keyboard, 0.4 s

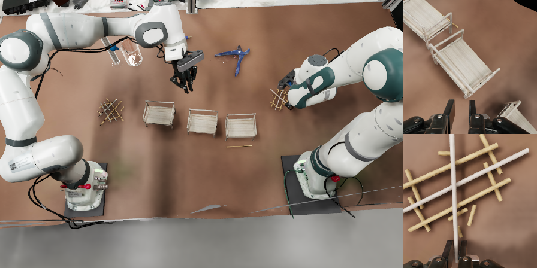R 461 1126 554, 6 100 -7, 75 0 66, 11. L -55 944 549, 21 85 -48, -74 -18 -65, 20. Camera 1145, 0 94 34, 100 0 0

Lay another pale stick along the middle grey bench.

R> f1 x11
